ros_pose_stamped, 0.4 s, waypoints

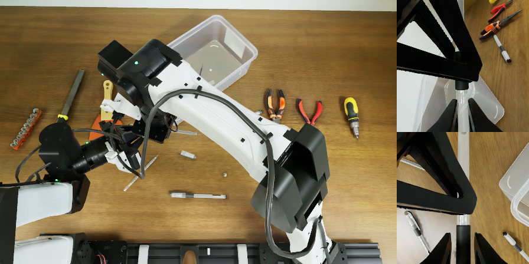R 269 77 161, 3 4 -100, 95 -32 2, 21. L 274 110 142, 52 -84 -15, -62 -26 -74, 9. Camera 39 -1 747, 36 -1 -93, 1 -100 1
right_pose: {position: {x: 0.2694, y: 0.0768, z: 0.1609}, orientation: {x: -0.811, y: -0.585, z: -0.025, w: 0.008}}
right_gripper: {position: 0.0210}
left_pose: {position: {x: 0.2744, y: 0.1100, z: 0.1421}, orientation: {x: 0.452, y: -0.607, z: 0.651, w: 0.056}}
left_gripper: {position: 0.0092}

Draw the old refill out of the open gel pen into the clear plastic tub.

right_pose: {position: {x: 0.2542, y: 0.0419, z: 0.1856}, orientation: {x: -0.811, y: -0.585, z: -0.026, w: 0.008}}
right_gripper: {position: 0.0217}
left_gripper: {position: 0.0000}
